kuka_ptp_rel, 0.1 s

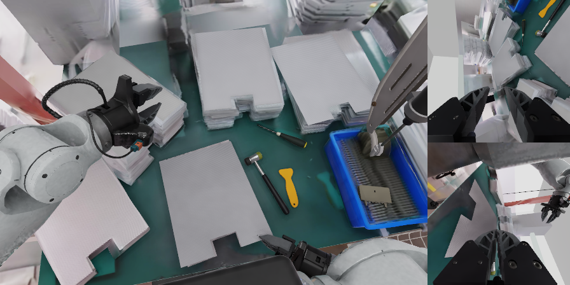R joints -125 -2 27 -124 -53 18 -59, 120 -136 93, 62 76 -17, 24 2 97, 2. L joints 48 -33 -62 -134 13 18 -60, 422 53 342, 62 -61 -49, -40 29 -87, 30. Camera 97 0 790, 40 -9 -91, -21 -98 0

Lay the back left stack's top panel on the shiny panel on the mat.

R: PTP_REL {A1 0.16, A2 -0.62, A3 0.10, A4 0.59, A5 -0.12, A6 -0.32, A7 0.18}
R: GRIP(0.0)
